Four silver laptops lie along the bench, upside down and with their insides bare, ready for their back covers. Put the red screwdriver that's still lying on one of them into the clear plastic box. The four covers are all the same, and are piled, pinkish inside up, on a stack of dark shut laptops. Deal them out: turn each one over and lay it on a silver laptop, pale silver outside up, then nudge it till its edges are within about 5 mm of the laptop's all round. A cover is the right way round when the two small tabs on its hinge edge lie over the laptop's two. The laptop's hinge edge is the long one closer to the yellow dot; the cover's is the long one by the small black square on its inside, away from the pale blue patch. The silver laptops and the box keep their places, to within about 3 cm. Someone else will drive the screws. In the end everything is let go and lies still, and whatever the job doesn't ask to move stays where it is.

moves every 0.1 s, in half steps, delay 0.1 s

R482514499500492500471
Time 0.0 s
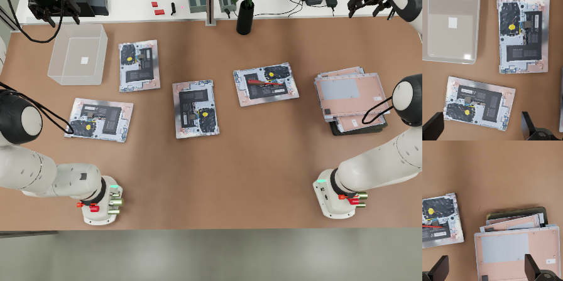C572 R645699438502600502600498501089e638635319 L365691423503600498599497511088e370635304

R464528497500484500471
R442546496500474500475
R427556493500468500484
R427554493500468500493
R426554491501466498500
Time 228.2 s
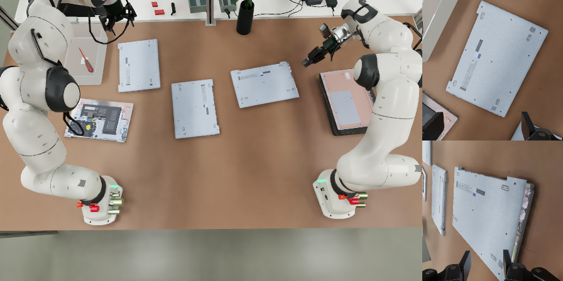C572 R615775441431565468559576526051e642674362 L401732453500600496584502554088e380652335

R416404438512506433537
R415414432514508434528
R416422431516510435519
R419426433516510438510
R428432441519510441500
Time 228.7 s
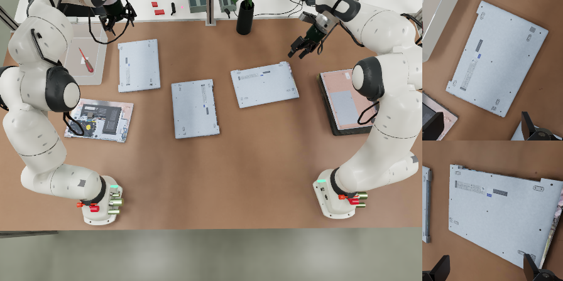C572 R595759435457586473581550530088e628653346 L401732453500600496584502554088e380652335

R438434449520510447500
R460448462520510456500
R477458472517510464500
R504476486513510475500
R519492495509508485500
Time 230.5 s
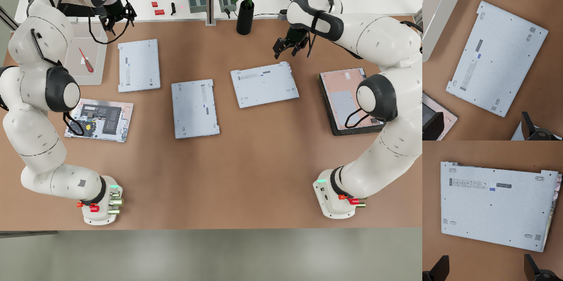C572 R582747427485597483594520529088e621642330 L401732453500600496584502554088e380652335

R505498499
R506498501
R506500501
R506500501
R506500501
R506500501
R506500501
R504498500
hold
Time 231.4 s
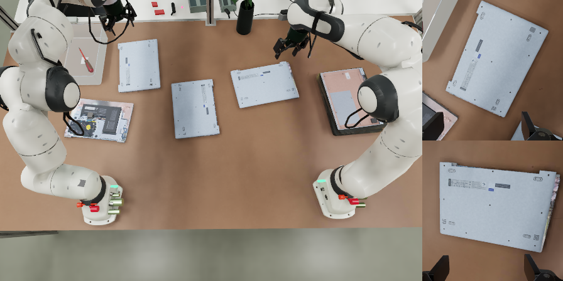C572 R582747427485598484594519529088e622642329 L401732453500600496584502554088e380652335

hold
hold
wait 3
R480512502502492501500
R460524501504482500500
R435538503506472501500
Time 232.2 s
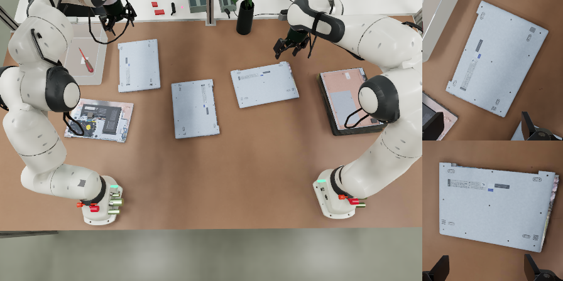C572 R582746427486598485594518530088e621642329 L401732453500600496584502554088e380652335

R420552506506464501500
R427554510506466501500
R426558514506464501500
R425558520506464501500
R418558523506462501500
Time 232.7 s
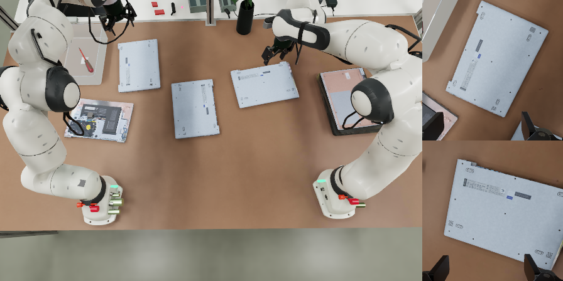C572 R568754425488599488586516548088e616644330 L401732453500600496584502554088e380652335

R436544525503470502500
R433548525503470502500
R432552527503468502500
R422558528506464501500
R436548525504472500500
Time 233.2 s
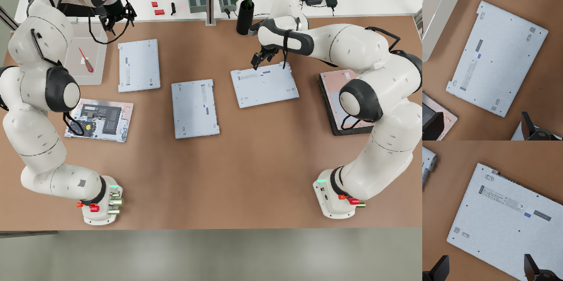C572 R557761426490599489578515561088e611648334 L401732453500600496584502554088e380652335

R433554523504470500500
R430558523503466502500
R425562525503462502500
R419570526503458502500
R415576526506456501500
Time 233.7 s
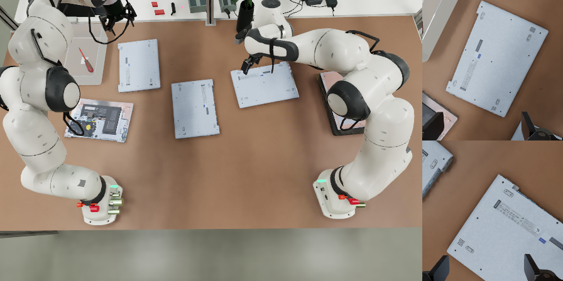C572 R544770426492599491564512576088e604655338 L401732453500600496584502554088e380652335

R424570526506460501500
R425572525506456501500
R426574526504454500500
R441562525503462502500
R444566527503458502500
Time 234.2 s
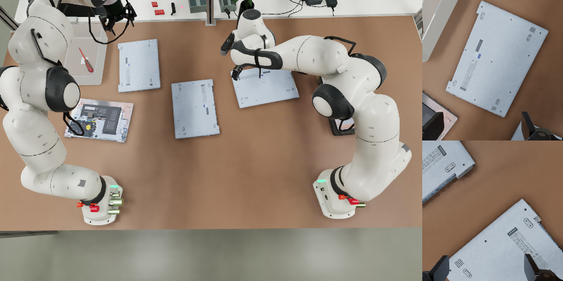C572 R533779427495600494546507588088e598663342 L401732453500600496584502554088e380652335

R445570525504454500500
R448574525504448500500
R449578523504444500500
R456576523504442500500
R465574523504442500500
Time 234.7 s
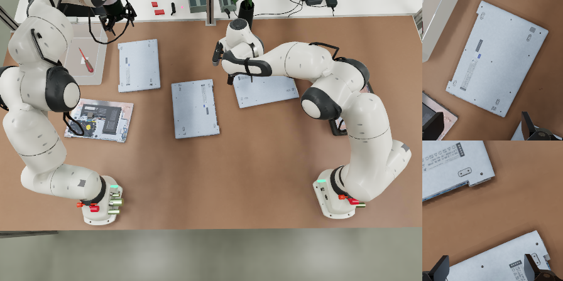C572 R524791428498600498516503599088e592673345 L401732453500600496584502554088e380652335

R474568524503442499500
R479564523504444498500
R487568522503458499500
R495570520499474502500
R499564518498484503500
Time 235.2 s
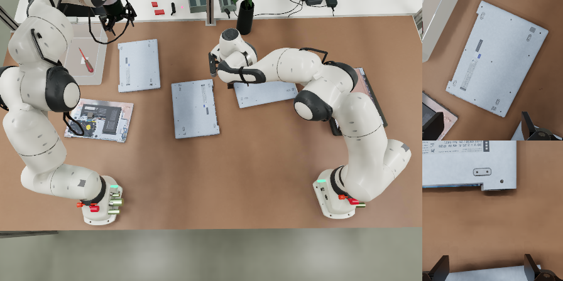C572 R522801429501600501488499599088e590680347 L401732453500600496584502554088e380652335

R511548521498490503500
R517530522498494503500
R519518523498496503500
R521512520495496504500
R523510516495496504500
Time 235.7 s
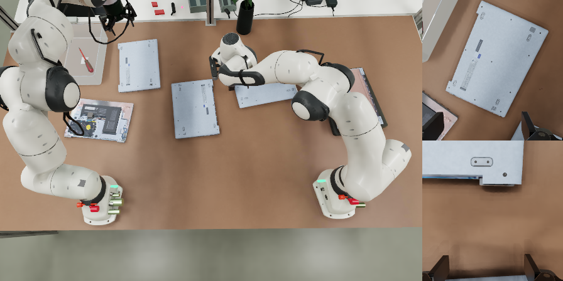C572 R523805430502600502485499599088e589683349 L401732453500600496584502554088e380652335

R525510513495496504500
R519510507495496504500
R520510505495496504500
R522508502495498504500
R523508500495498504500
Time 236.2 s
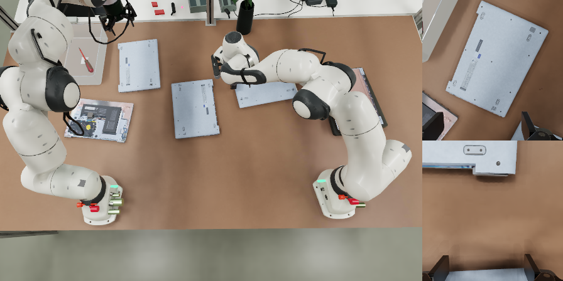C572 R526806432501600502485498599088e590683349 L401732453500600496584502554088e380652335

R523506500495498501500
R519504500495498501500
R517504499495496501500
R517504499495496501500
R517504499495496501500
R515502498495498501500
R515502498495498501500
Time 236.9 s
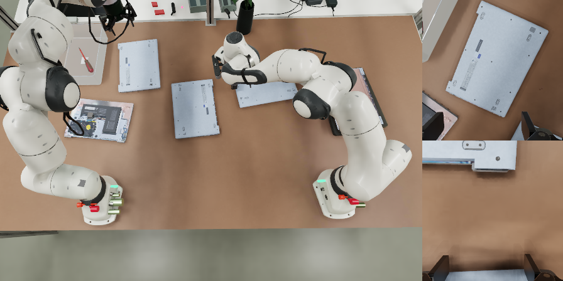C572 R527806432501600502484498599088e591682350 L401732453500600496584502554088e380652335

R514502499495498501500
R511502497495498501500
R509502496495498501500
R509502496
R509502496
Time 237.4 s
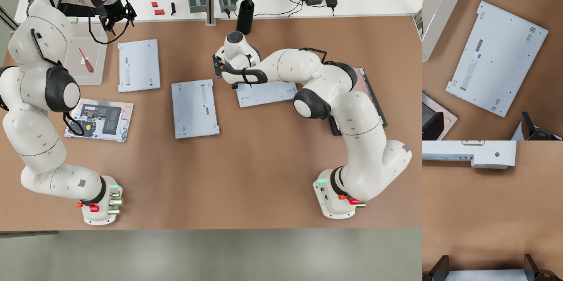C572 R527806432501600502484498599088e591682350 L401732453500600496584502554088e380652335

R509502496
R508502495
R508502495
R508502495
R505500496
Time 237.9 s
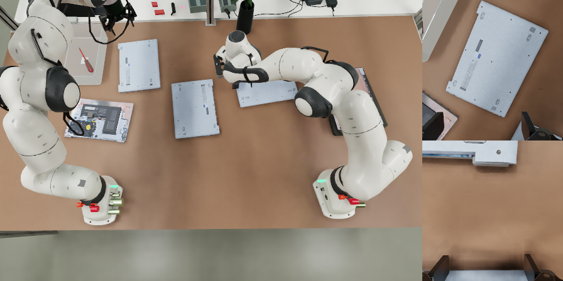C572 R528806432500600500483500599088e592682351 L401732453500600496584502554088e380652335

R505500496
R504500498
R504500498
R504500498
R504500498
R504500498
R504500498
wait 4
R495492497
R486484496
R479462497
R473440498
R481408505500500500500
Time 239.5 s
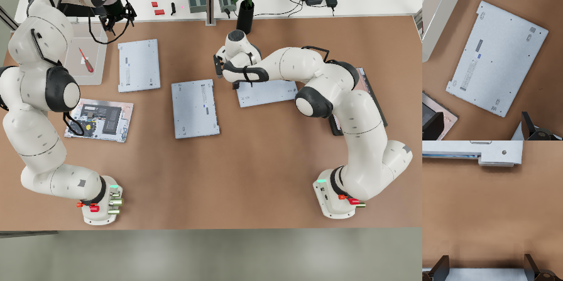C572 R528805431501600498483502599088e593681350 L401732453500600496584502554088e380652335

R489382507500498500500
R509366512499494497500
R530360516498492496500
R552364522496492495500
R566370526496492495500
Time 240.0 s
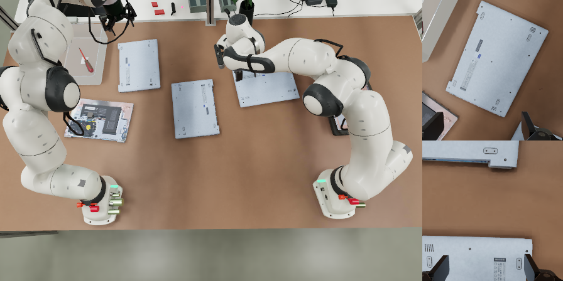C572 R532783431504600495481506598088e596672347 L401732453500600496584502554088e380652335

R575378526496492495500
R579384528496490495500
R580388527497490493500
R581390528497490493500
R579388531499490495500
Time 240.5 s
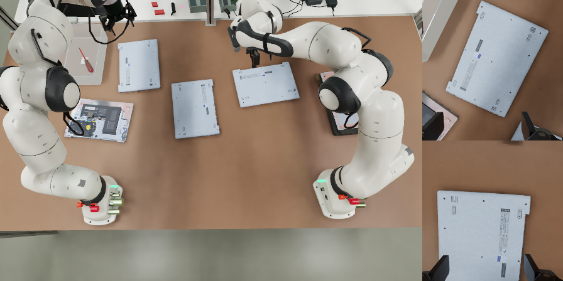C572 R551758434510599488476514596088e605661345 L401732453500600496584502554088e380652335

R580388534499490495500
R573392534499492495500
R567398536500492493500
R549416534501492494500
R533434534502494497500
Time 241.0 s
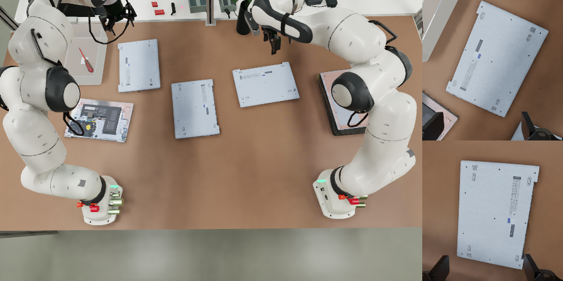C572 R567740436513598484473519594088e611656343 L401732453500600496584502554088e380652335

R510462529504496498500
R497482528505496499500
R489496526505498499500
R485500526505498499500
R485500526507498500500
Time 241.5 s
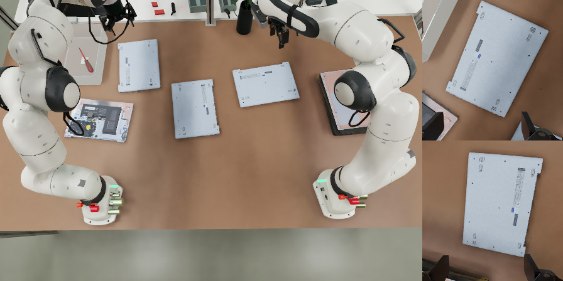C572 R572733437515597482471521593088e613655343 L401732453500600496584502554088e380652335

R484500527508498498500
R484502527508498498500
R484502527507498500500
R482502526507498500500
R482502526507498500500
R482502526507498500500
R482502526507498500500
R482502526507500500500
R482502526507500500500
R484504523507500500500
R488506521
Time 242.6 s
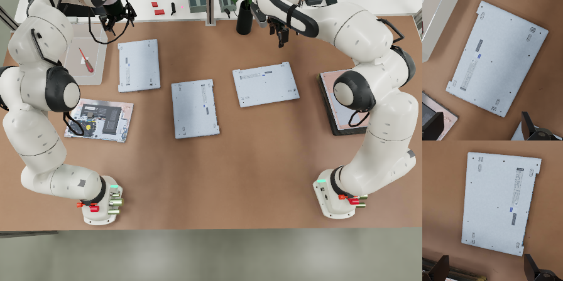C572 R571733438515598484471520593088e612655344 L401732453500600496584502554088e380652335

R489506519
R489506519
R489506519
R490506517
R493506512
R496502507
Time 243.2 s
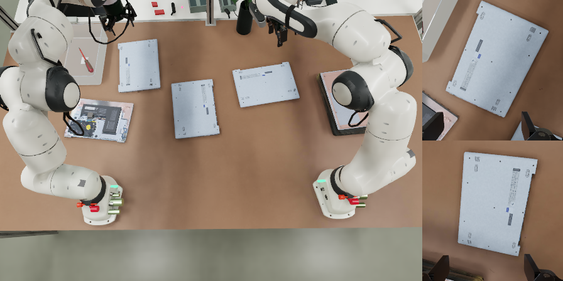C572 R570733440515598485470519594088e612656344 L401732453500600496584502554088e380652335

hold
hold
hold
hold
hold
hold
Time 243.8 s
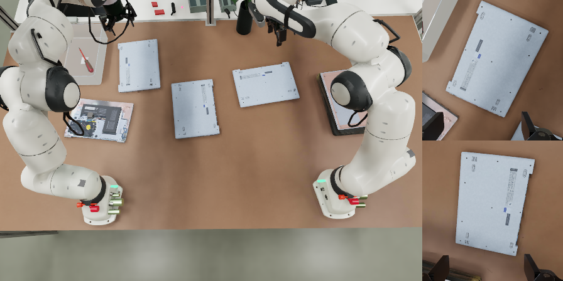C572 R570733441515598486470518594088e611657344 L401732453500600496584502554088e380652335

hold
hold
R517498487501510498460
R533496476505518496460
R554494460506528494460
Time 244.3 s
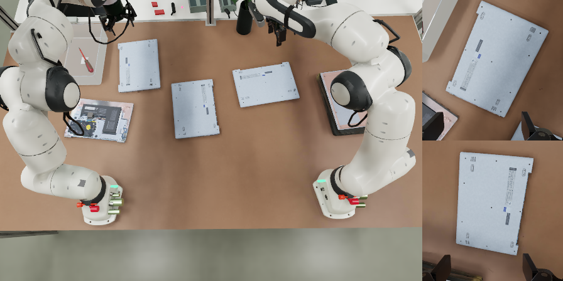C572 R570733441515598486473517595080e612656344 L401732453500600496584502554088e380652335

R569490443509534493467
R581486427511540493476
R587484417511544493486
R570488426509534493495
R571490421510534495500
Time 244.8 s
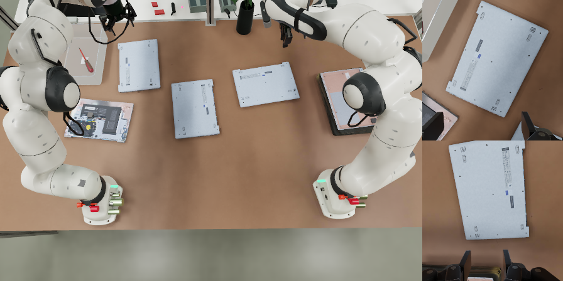C572 R583732435517598488499512599042e617648336 L401732453500600496584502554088e380652335

R573494420510538495500
R560498431509530496500
R567496428509532496500
R570496426512536496500
R560498436509530496500
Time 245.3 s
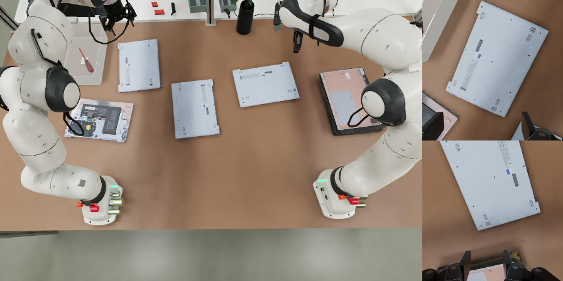C572 R594730426518598490522506597042e623640325 L401732453500600496584502554088e380652335

R564496431511532497500
R569496427512536496500
R557498436511530497500
R564496431511532497500
R568496429514536497500
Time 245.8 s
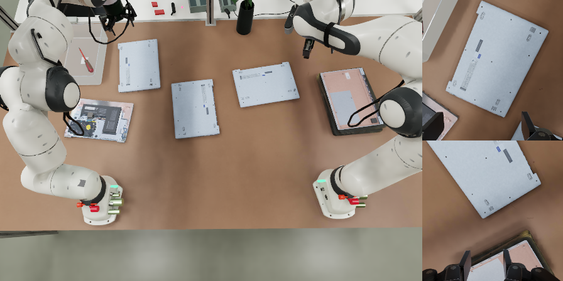C572 R603729419519598492540500592042e629635316 L401732453500600496584502554088e380652335

R558498439511530497500
R565498434513532498500
R570496430514536497500
R559498440511530497500
R564498436513534498500
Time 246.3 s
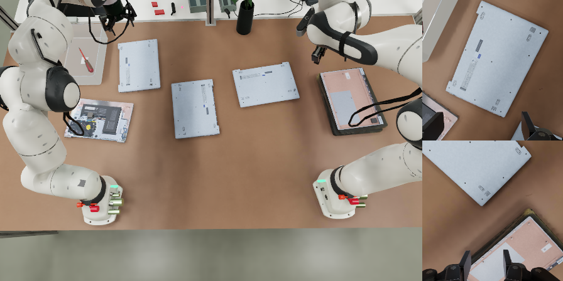C572 R615728410521598494561492579042e635632305 L401732453500600496584502554088e380652335

R568498433515536498500
R557500443513530498500
R563498438513532498500
R568498433514536497500
R556500442513530498500
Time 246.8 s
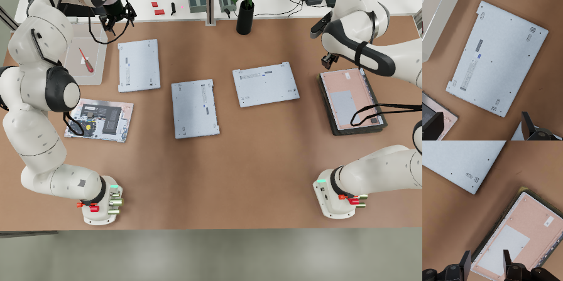C572 R625726403521598496575487565042e640630295 L401732453500600496584502554088e380652335

R563500438514532497500
R568500433515536498500
R557500443513530498500
R562500439514532499500
R563500438515534498500
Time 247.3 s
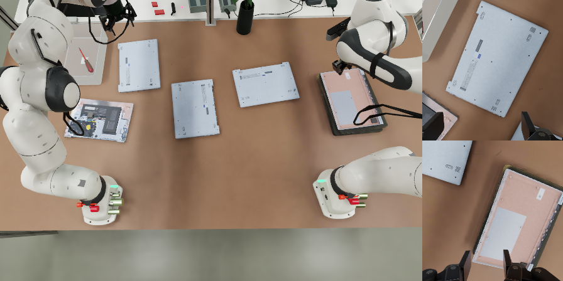C572 R636725396522598498587481546042e645631284 L401732453500600496584502554088e380652335

R555502444513530498500
R551502446513528498500
R546504451511524497500
R543504456511522497500
R537506462508518498500
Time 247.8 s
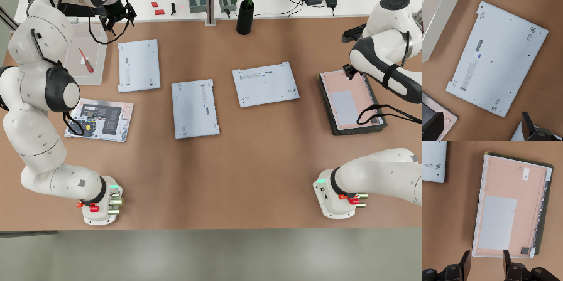C572 R645724388522597500594478527042e647632274 L401732453500600496584502554088e380652335

R532506466508516498500
R527506470507512497500
R524508472507510497500
R522508476505510499500
R522508476505510499500
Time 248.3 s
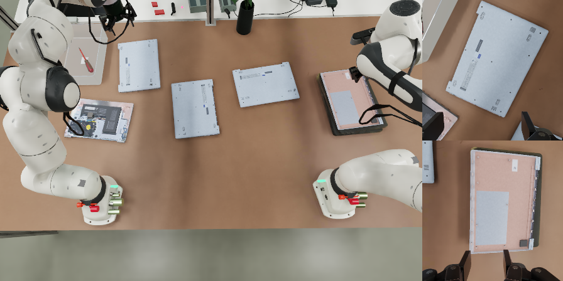C572 R650723384523597502596477517042e648634268 L401732453500600496584502554088e380652335

R522508476505510499500
R518508478504506498500
R513508482
R509508485
R507508488
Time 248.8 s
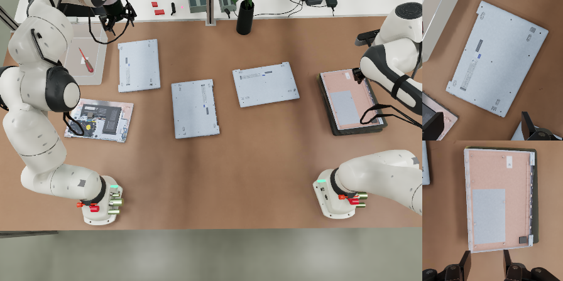C572 R652723383522597502597477513042e648635265 L401732453500600496584502554088e380652335

R507510488
R507510488
R507510488
R506510490
R506508490
R506508490
R505506491
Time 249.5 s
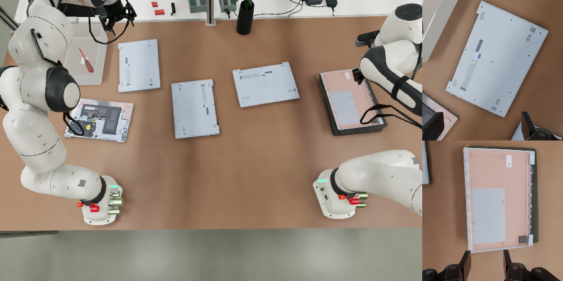C572 R653723382523597502597477512042e648635265 L401732453500600496584502554088e380652335

R504504493
R504504493
R504504493
R504504493
R504504493
R504504493
R500502496
hold
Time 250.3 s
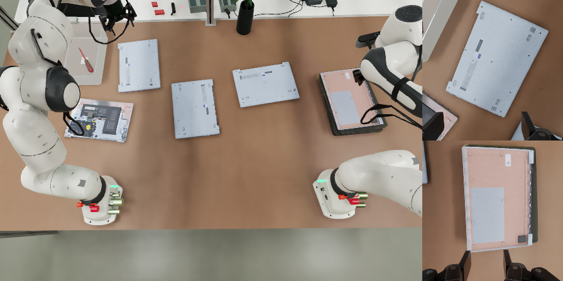C572 R653724381523597503596477512042e648635264 L401732453500600496584502554088e380652335

hold
hold
hold
hold
hold
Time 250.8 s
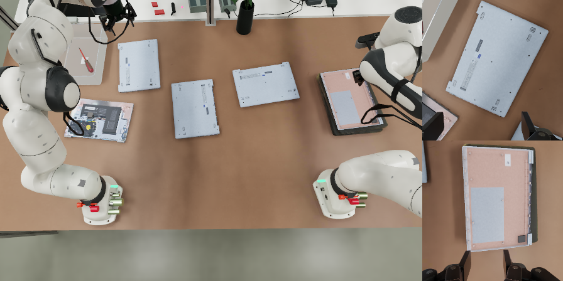C572 R653724381524597503596476512042e648635263 L401732453500600496584502554088e380652335

hold
hold
R498528508
R493556515500500504500
R489582522499500506500
R489598526496502507500
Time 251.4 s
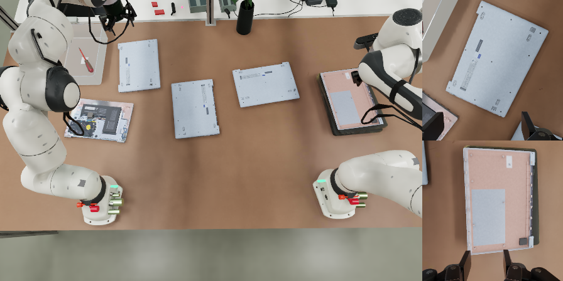C572 R652728383523597505596477513042e647635265 L401732453500600496584502554088e380652335

R490592524496502507500
R491594527495502509500
R490594529496502511500
R489598531496502511500
R489576522496502511500
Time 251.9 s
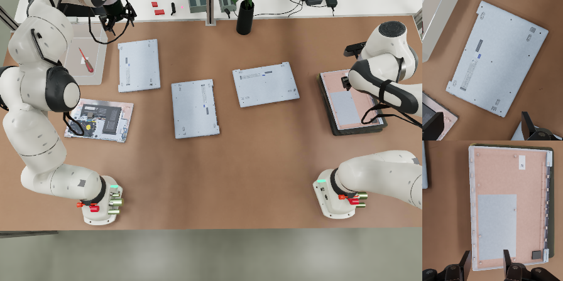C572 R651745387520598504597480513042e646632275 L401732453500600496584502554088e380652335

R487578522496502511500
R484582523495502513500
R482592526495502516500
R483574520495500513500
R485580521495498513500
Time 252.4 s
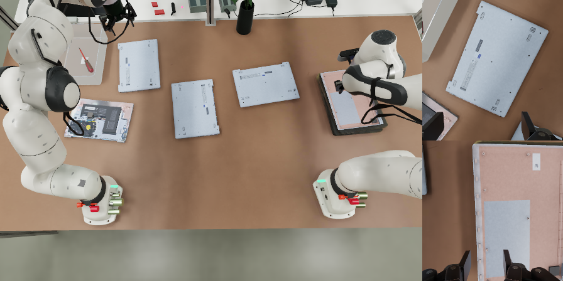C572 R650757390515599503598485512042e645631286 L401732453500600496584502554088e380652335

R485584521495498516500
R485584521495496516500
R489588519494496517500
R490588517495496516500
R492566516495496513500
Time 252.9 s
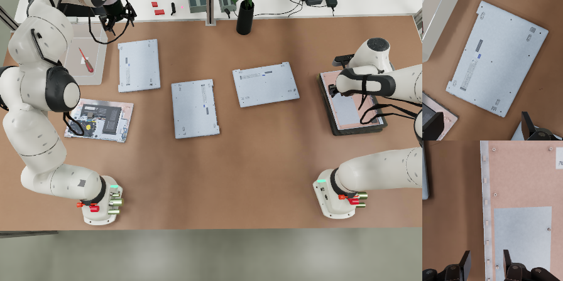C572 R647771392507600502599493512042e643631300 L401732453500600496584502554088e380652335

R495560516496496511500
R495552516497496510500
R497544517498498508500
R500540516499498506500
R500536516
